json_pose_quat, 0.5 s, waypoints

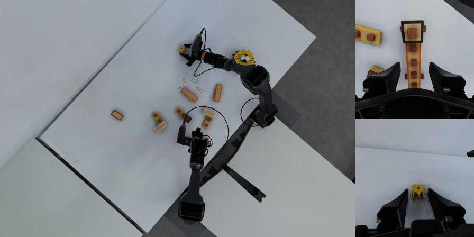R 541 -284 25, 84 20 -51, 23 -97 0, 47. L 179 48 79, 0 1 -100, -51 86 0, 56. Camera 284 52 1340, 3 -3 -100, -75 -66 0
{"right": {"position": [0.541, -0.284, 0.025], "rotation": [0.058, -0.862, -0.103, -0.493], "gripper": 0.047}, "left": {"position": [0.179, 0.048, 0.079], "rotation": [0.003, -0.263, 0.965, 0.002], "gripper": 0.056}}

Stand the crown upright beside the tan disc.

{"right": {"position": [0.548, -0.282, 0.021], "rotation": [0.062, -0.859, -0.099, -0.498], "gripper": 0.048}, "left": {"rotation": [0.001, -0.265, 0.964, 0.003], "gripper": 0.057}}
